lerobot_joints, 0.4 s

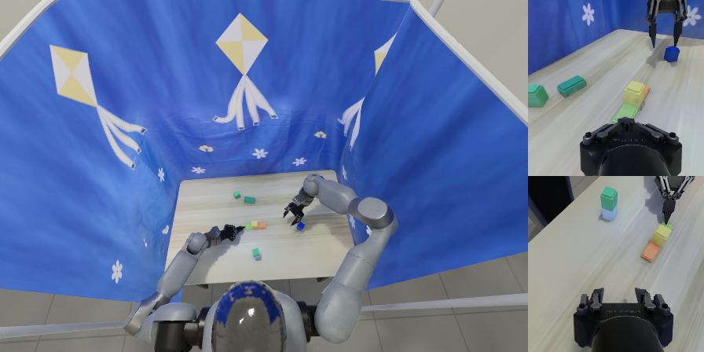R joints 30 54 -104 76 37 19 -57, 449 -178 79, -25 37 -89, 82 57 1, 56. L joints 68 -52 -5 -98 -14 20 35, 446 57 21, 42 -71 -56, -87 -50 -1, 0. Camera 23 -25 1328, 49 -3 -87, -5 -100 0
{"right_j1.pos": 30.3, "right_j2.pos": 54.2, "right_j3.pos": -103.9, "right_j4.pos": 75.8, "right_j5.pos": 36.6, "right_j6.pos": 19.0, "right_j7.pos": -57.5, "right_grip.pos": 55, "left_j1.pos": 68.1, "left_j2.pos": -51.8, "left_j3.pos": -5.2, "left_j4.pos": -97.6, "left_j5.pos": -14.4, "left_j6.pos": 20.2, "left_j7.pos": 35.1, "left_grip.pos": 0}

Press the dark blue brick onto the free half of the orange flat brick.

{"right_j1.pos": 29.0, "right_j2.pos": 50.4, "right_j3.pos": -102.8, "right_j4.pos": 68.5, "right_j5.pos": 28.3, "right_j6.pos": 35.5, "right_j7.pos": -64.2, "right_grip.pos": 59, "left_j1.pos": 68.3, "left_j2.pos": -51.7, "left_j3.pos": -5.0, "left_j4.pos": -97.4, "left_j5.pos": -14.3, "left_j6.pos": 20.7, "left_j7.pos": 35.1, "left_grip.pos": 0}
